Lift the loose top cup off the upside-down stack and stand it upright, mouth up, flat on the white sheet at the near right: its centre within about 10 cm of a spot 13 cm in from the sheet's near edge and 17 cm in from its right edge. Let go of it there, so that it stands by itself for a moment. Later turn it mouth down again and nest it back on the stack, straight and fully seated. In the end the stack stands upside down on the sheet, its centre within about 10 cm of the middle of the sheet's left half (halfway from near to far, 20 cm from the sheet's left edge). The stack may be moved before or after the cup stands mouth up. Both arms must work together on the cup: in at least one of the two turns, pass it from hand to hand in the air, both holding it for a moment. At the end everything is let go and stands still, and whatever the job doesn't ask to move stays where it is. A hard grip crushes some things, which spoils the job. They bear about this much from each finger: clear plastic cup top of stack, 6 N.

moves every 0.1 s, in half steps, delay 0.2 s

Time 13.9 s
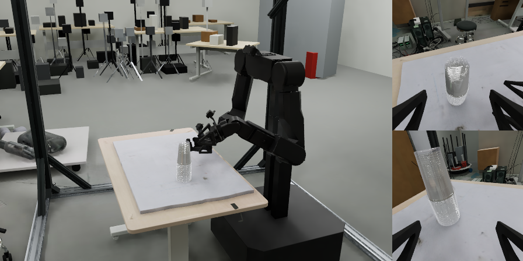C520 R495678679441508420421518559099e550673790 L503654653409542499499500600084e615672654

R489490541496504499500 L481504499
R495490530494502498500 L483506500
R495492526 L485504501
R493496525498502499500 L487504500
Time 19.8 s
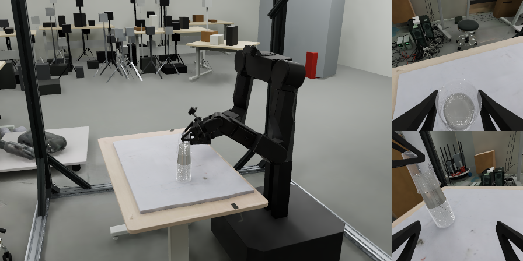C520 R493672690439503421424527559099e553672799 L485649652411545499499500600052e593671652

R500494506493502495500 L492436527521500512500
R500486513486504491500 L493464542531502507500
R500476517478506490500 L491474548537502509500
R499470521473508488500 L491482548541500511500
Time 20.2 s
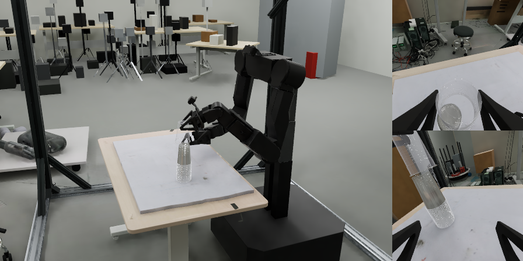C520 R493673691439503421425530559099e553672800 L484638655410543503500493600052e586670653

R499468521471508485500 L493488548541502509500
R499464519471508485500 L495496547540502508500e502510546
R502462518470508484500 L497504544540500506500e510510536
R501462520470508484500 L498512546537502503500
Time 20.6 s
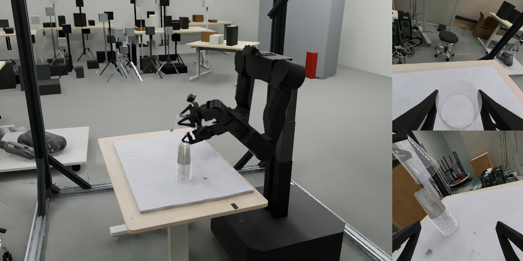C520 R492668697434495425433549556099e559673802 L481633666407533517503463593052e582672666

R499464519470508484500 L496512556540506506500
R499462521470510484500 L494512556543506505500e516508538
R499462519470510484500 L495520543540502502500e520506520
R501464520469508486500 L495524543533504502500
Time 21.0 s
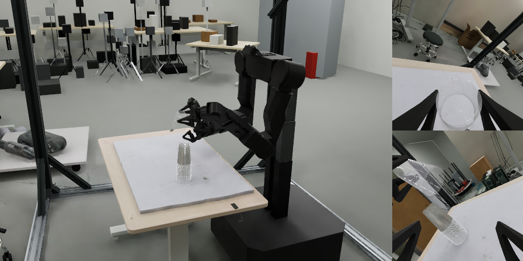C520 R491663702429489431443567548099e565673801 L480633675406521526508438578052e584674674

R499464521469508486500 L493526547538504501500
R498466523470510484500e543506475 L492524550542504501500e517506534
R501464522470510484500e547506471 L491522548542502501500e519504518
R501464522470508484500 L495528543534504500500
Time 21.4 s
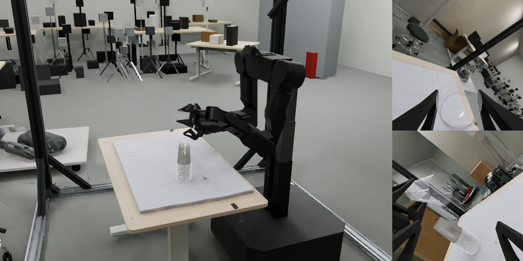C520 R491657707423484438454582535099e572674799 L479634683406508532513419558052e587675681

R498462523470508484500 L495528547538506501500
R497462525471510487500 L491524548540504502500e517502530
R499466519473508488500 L490522539536502501500e514502509
R500476513480506490500 L495528530518504498500
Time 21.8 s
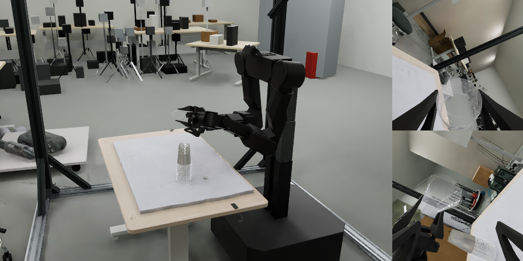C520 R490652712418481446466592519099e579675796 L477635692406494535518407533052e589675686

R500480511486506493500 L497526525518504498500
R501482509486504493500 L497518525520504499500e510502489
R501482509488504493500e501500498 L496514522518500498500e506502477
R499484508489504496500e496500500 L500518523509504499500
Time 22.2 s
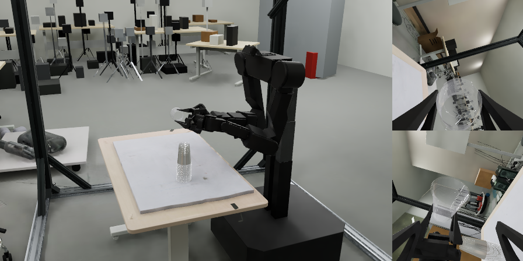C520 R490648715415481451474596509099e583675793 L476637696407486534520403516052e591676687

R502480501490500498500 L499516515511504500500
R502484501491502497500 L498518516513502499500e504500478
R500482504489502496500 L497516520516502497500e504500472
R502486501491502497500e492500504 L499518519501506496500
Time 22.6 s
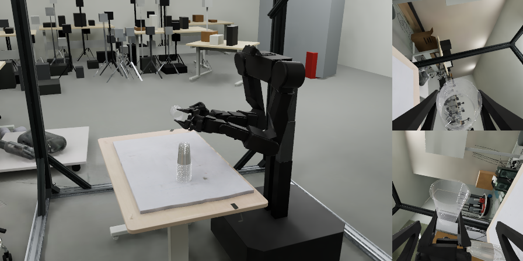C520 R489646717413481455478597503099e584675792 L476638699407481533522403506052e592676685

R502492501e492500505 L497512503
R505492491 L499506502e499500485
R503492492 L499506502e501500485
R503490492 L499506502
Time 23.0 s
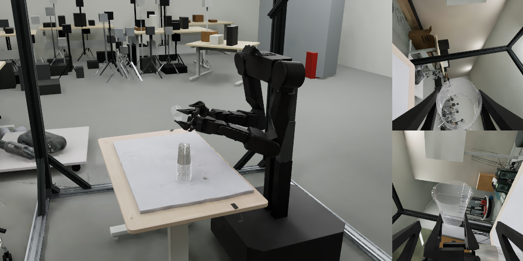C520 R489646719411482458480598499099e584675793 L476639701408480533521402502052e593676682

R503492492
R500492496
R499494497
R499494497
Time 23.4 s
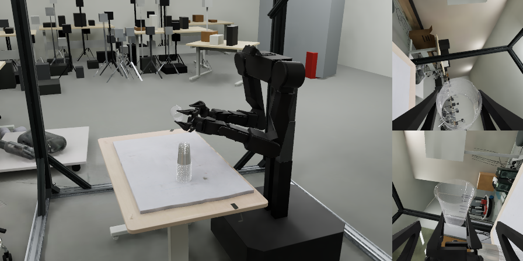C520 R490645718411482458480598499099e583675793 L476640702408481533521402502052e593676681

R499496497
hold
hold
hold
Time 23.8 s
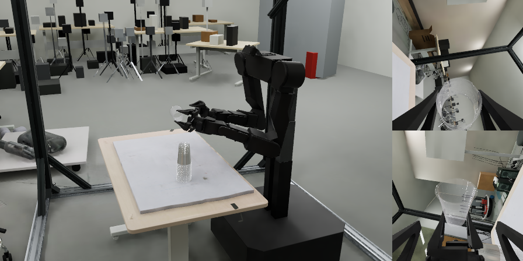C520 R490645718411481458480598499099e583675793 L476640702408481533521402502052e593676681

hold
R491498497500500500485
R484496492500498500485
R466492483500498500493
R456492481
R461496484e454504487
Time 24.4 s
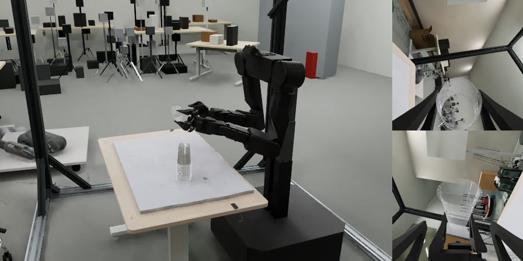C520 R488643716412480457479598499083e580675791 L476640702408481534521402502052e592676680

R468500488e460502494
R475508487
R474506488
R477508492
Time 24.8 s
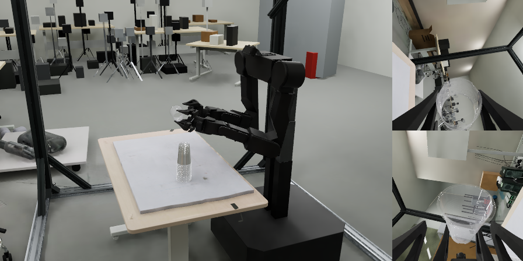C520 R481640713412479457478598497084e572676788 L476640702408481534521402502052e592676680

R481508495503498499500
R485510494
R484510498
R482510498
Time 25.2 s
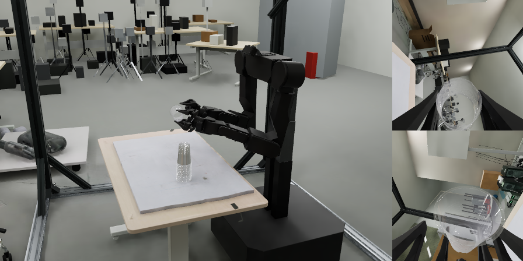C520 R478639711413479456478597497084e568676787 L476640702408481534521402502052e592676680

R482508498e475498505
R485508501e478498509
R492510499503500499486
R496514499501500496486
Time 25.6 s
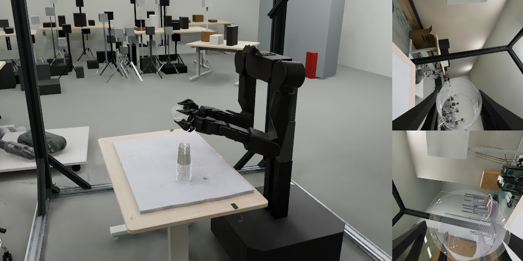C520 R475638710413479456478598497084e565676786 L476640702408481534521402502052e592676680

R498512499501500496493
R500506500
R500506500
R501506498
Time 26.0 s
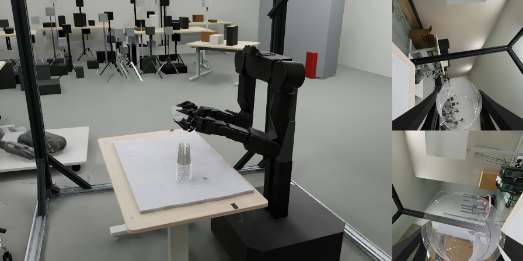C520 R475639710412480456479598498069e563676787 L476640702408481534521402502052e592676680

R500504500500500500496
hold
hold
hold
hold
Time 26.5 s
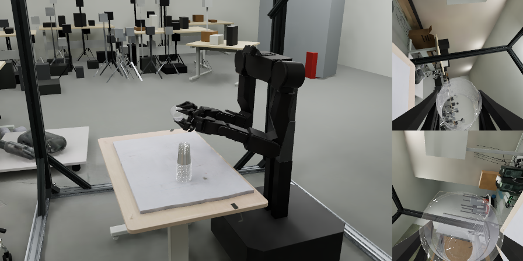C520 R475640710412481456479598498066e563676787 L476640702408481534521402502052e592676680

hold
R500500500500500500493
R500500500500500500493
hold
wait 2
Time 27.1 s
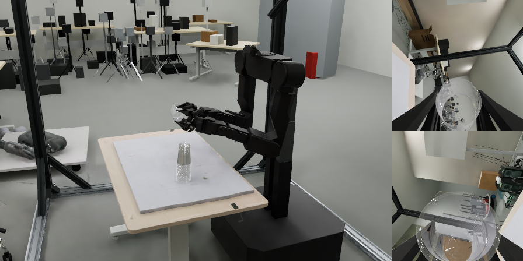C520 R474640710412481456479598499061e563676787 L476640702408481534521402502052e592676680

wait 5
L500500500500500500533
L500500500500500500533
L500500500500500500521
hold
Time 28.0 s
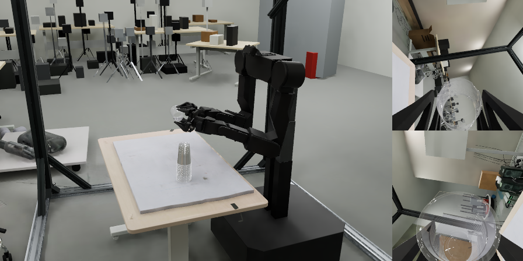C520 R474640710412481456479598498060e563676787 L476640702408481534521402502072e592676680

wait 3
L504500500
L510502497
R500506506506500500500 L527502491e525502462
R502510511510500502500 L542506484e543502452
R505518527522500504500 L560510482
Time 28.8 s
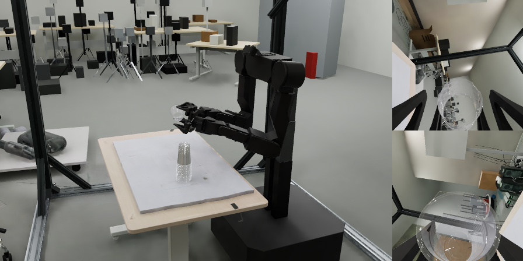C520 R474640710412481456479598498060e563676787 L476640701408481534521402502084e592676680

R510526538532500505500 L562500482
R510532548538500506500 L547492488
R510532547538498506500 L533490487
R512528547538498508500 L517486489e515498478
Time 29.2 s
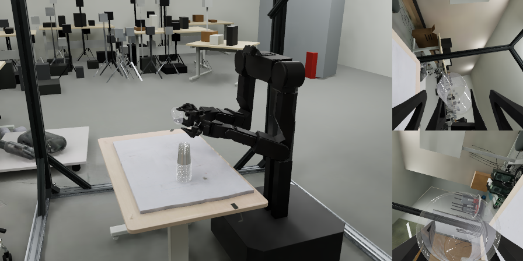C520 R475645715413488453478596516060e562674796 L485645699408483534519402503084e602676673

R512532547538500508500 L510488491e508498479
R512534547538500506500 L508490496
R511534545540498506500 L504486506
R510530547540498506500 L504484506
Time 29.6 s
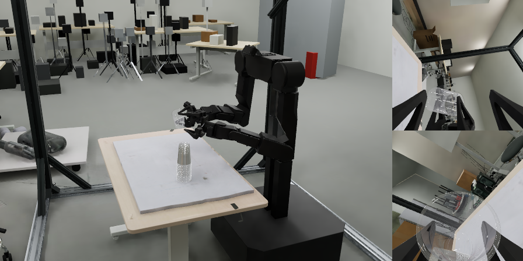C520 R476652725413498451474587541060e561670810 L488645696407484533519402503084e606676670

R510532547538498506500 L502484505
R513532545538498506500e505472551 L503486503
R513536545538498506500e504472546 L501492503
R513534545537500505500 L501494503e498498489
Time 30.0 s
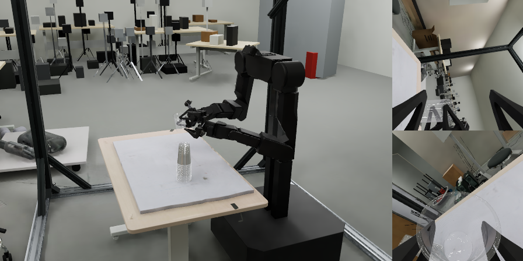C520 R477660734414509451471571564060e559664822 L489644696407483534520402503084e606676669

R510536547541500505500 Le499498487
R512534543538498506500
R512534543538498506500 L500502494
R510538547539498504500 L498500493
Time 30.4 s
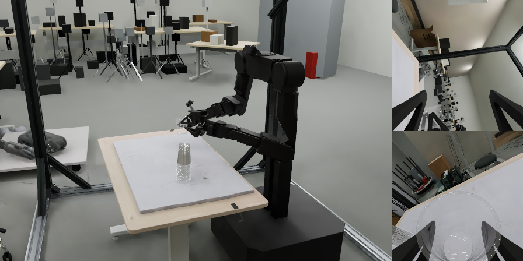C520 R478667744413519455469549581060e558658830 L489644698408482534520402501084e606676669

R511538545539498504500 L498500495
R510540548541498505500
R510544547540498502500
R509548544535500502500e502482518
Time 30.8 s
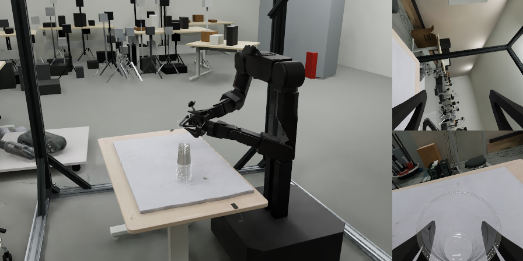C520 R480671751412526459466527590060e556652837 L489644697408482534520402502084e606676668

R507546533527500502500e507492509
R508540524517502500500
R503532514510500502500
R503530510506500500500
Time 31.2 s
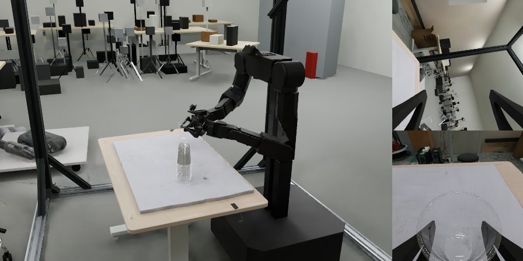C520 R481680759412533466465504594060e555648841 L489644697408482534520402502084e606676668

R501530509
R502526505
R505518504
R506520502
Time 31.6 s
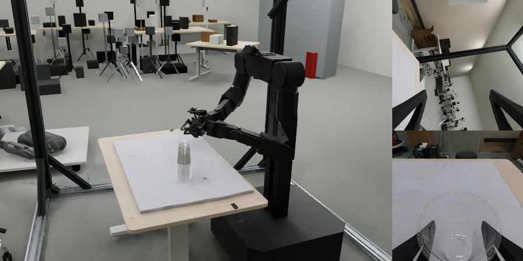C520 R481684761412534467465501594060e555648841 L489644697408482534520402502084e606676668

R506522500
R506526500
R507520498
R507518498 Le500498489
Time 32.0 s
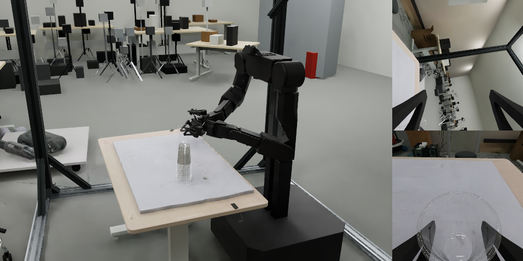C520 R481686762412533467465500594060e555648841 L489643697408482534520402502084e606676668

R505516498 Le500498489
R507514498
R505512498
R505510498
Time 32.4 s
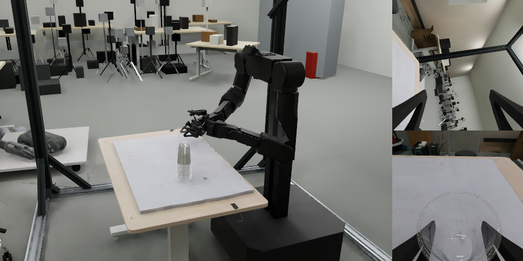C520 R481688762412534467465499594060e556649840 L489643697408482534520402502084e606676667

R505510498
R506508496
R506508496
R505506498
R504504501
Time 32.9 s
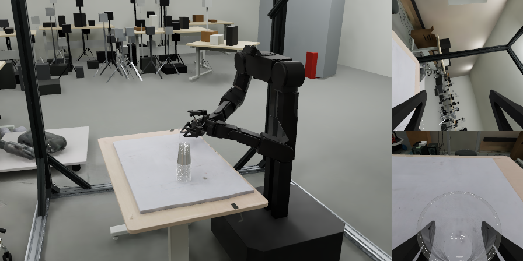C520 R481688762412534467465500594060e556649840 L489643697408482534520402502084e606676667

R502504501
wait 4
R500500500502500501540
R500500500502500501540
R501498498502500501526
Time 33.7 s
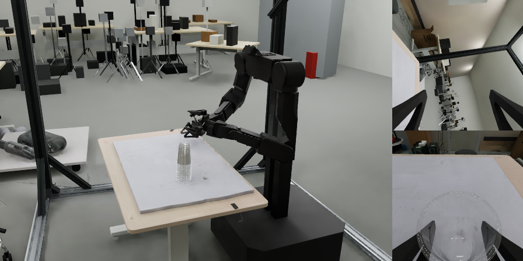C520 R481689761412534468465500594067e556650840 L489643697408482534520402502084e606676667

R498496499501500503507
R498496499
hold
hold
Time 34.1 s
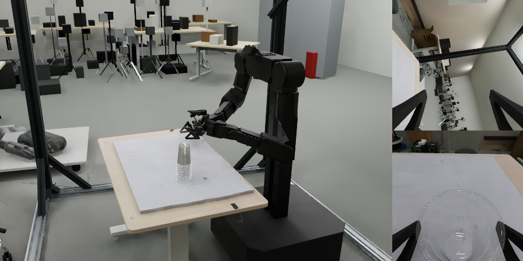C520 R482689761412535468465499594099e556650840 L489643697408482534520402502084e606676667

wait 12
R500500500500500500465
R500500500500500500465
R500500500501500498479
hold
hold
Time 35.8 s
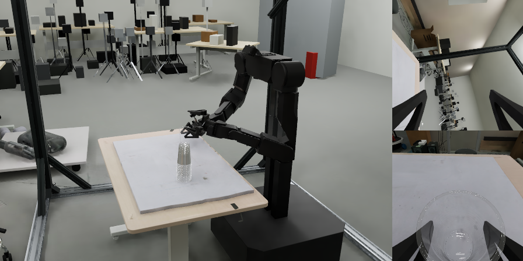C520 R482689761412534468465499594064e556650840 L489643697408482534520402502084e606676667

hold
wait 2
R500498500500500500495
R500498500499500502495
hold
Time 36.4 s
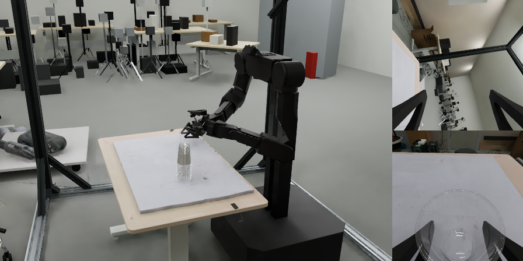C520 R482689762412535468465499594064e556650840 L489643697408482534520402502084e606676667

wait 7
R500492500
R500486500
R498468493494500500500
R497454486487500500500
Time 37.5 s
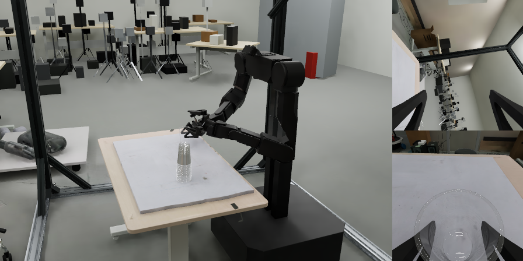C520 R482689762412535468466499594060e556650840 L489643697408482534520402502084e606676667

R495448475475500497500
R490450469469502497500
R489448460464502499500
R489450449458502497500
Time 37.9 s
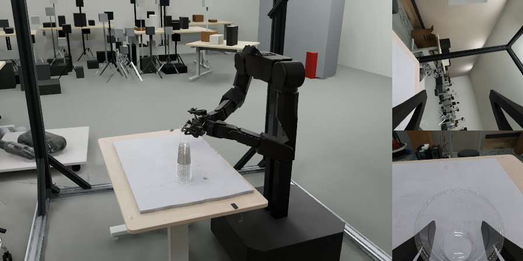C520 R482684759413534465466507594060e556650840 L489643697408482534520402502084e606676667

R488450451458502497500
R487448455460502498500
R486450457460502498500
R487450455460502498500
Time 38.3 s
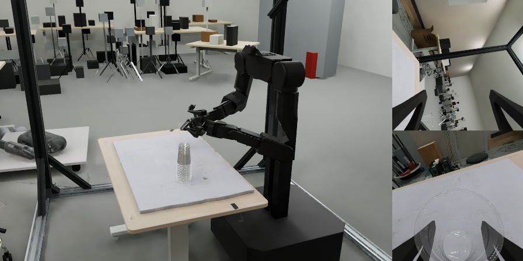C520 R481675749413526457467535588060e559655834 L489643697408482534520402502084e606676667

R489450455461502496500e519538449
R490450453458502497500e518538445
R488450457458504497500
R486454457461502496500
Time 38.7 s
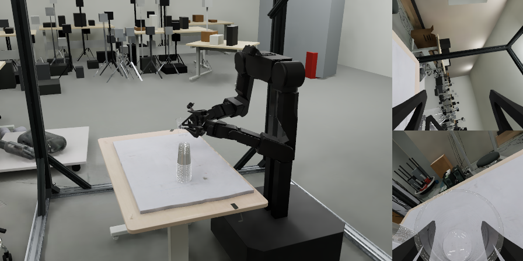C520 R480667740414516452469558575060e562661827 L489643697408482534520402502084e606676667

R486452458461502496500
R487454459461502496500
R487456459461504496500
R487458459461504496500
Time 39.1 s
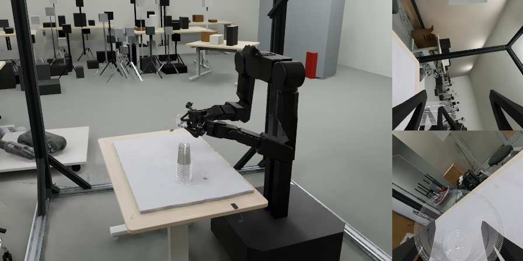C520 R478659731414506450472578557060e564668816 L489643697408482534520402502084e606676667

R489456455461502496500
R487464459462502494500
R486464458462502494500e512522421
R486464458462502494500e511518419
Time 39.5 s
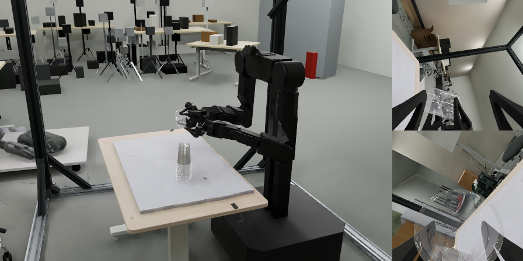C520 R478650722413494451474591533060e565673803 L489643697408482534520402502084e606676667

R487466461462502494500
R488468464467502496500
R488480474476502495500
R491488479482500496500
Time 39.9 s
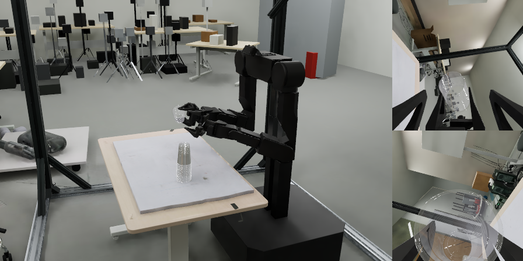C520 R476642713413483454477597509060e567676790 L489643697408482534520402502084e606676667

R492496493491500497500
R492500497e489500502
R493500502e487498506
R496498499
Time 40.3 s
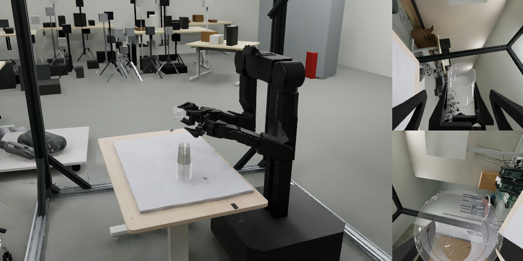C520 R476640710412480456479598499060e568677784 L489643697408482534520402502084e606676667

hold
hold
hold
hold
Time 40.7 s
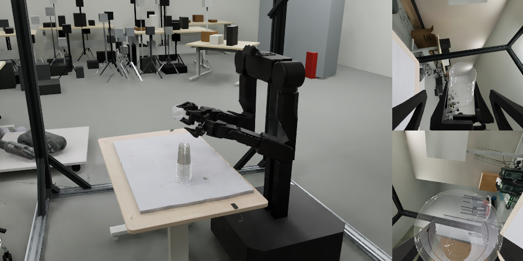C520 R475639711412480457479598498060e567677784 L489643697408482534520402502084e606676667

hold
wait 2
L493498502500498500490
L487494506500498500490
L470486517502500501494
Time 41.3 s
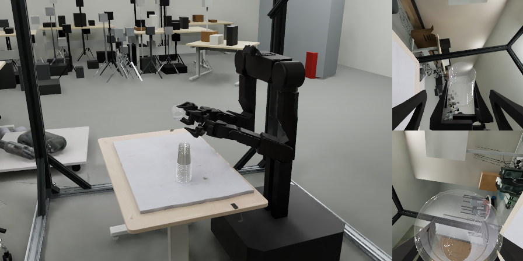C520 R475640710412480457479598498060e566677784 L489643697408482533520402502082e605676667

L460478521
L463486518501498503500
L472496513
L474500514e470496495
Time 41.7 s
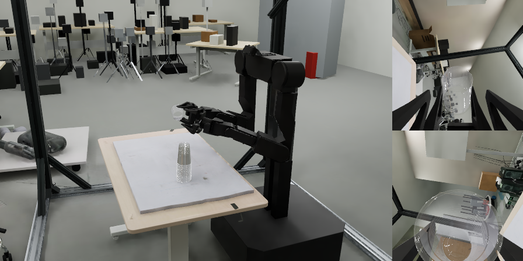C520 R475640710412480457479598498060e566677784 L484640699407480532521402501074e600676668

L474494514e467494490
L478492513
L482500508
L485502507
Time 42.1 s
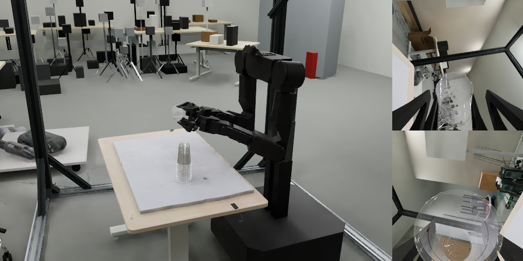C520 R475640710412480457479598498060e566677784 L480639701407480531522402502074e595675669

L486496510
L484496509e478494490
L484494509500498500500e478494485
L488498508498500499488
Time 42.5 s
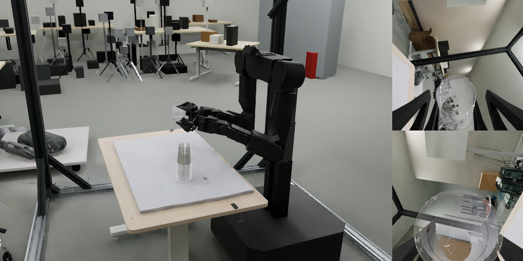C520 R475640710412480457479598498060e566677784 L478639701407480531521402502074e593675669

L495506502499502497488
L496508499498500499493
hold
hold
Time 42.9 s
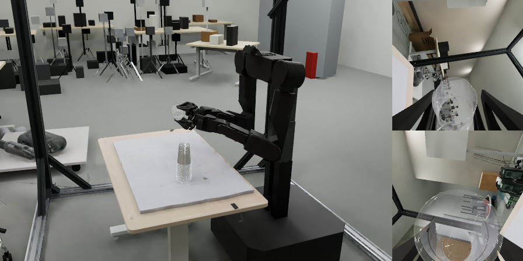C520 R475639710412480457479598498060e566677784 L476638703407480530521402501061e590674668

hold
L499502497498500499495
L499502497498500499495
hold
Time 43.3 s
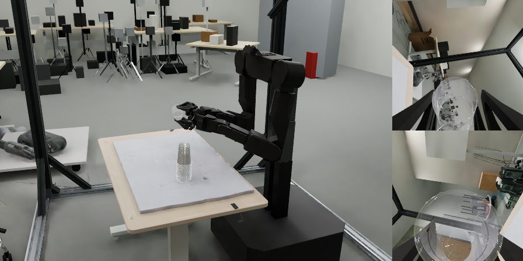C520 R475639710412480457479598498060e566677784 L476638703407480531521402502060e590674667

hold
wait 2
L500498500502500501494
L500498500500500500494
hold
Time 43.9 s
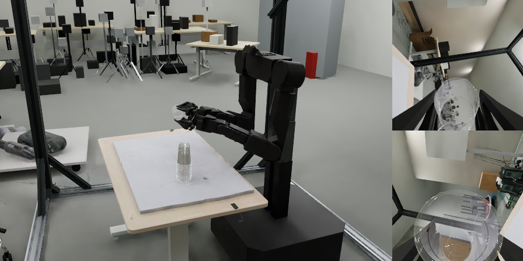C520 R475639710412480457479598498060e566677784 L476638703407481531521402502056e590674667

L502496501
hold
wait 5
R498500499500500500540
R500500500500500500540
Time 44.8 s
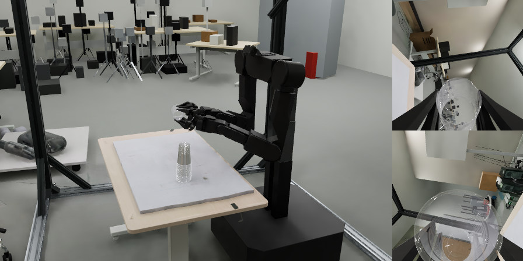C520 R475639710412480457479598498060e566677784 L476639703407481531520402502052e590674667

R500500500500500500526
R500500500500500500507
hold
hold
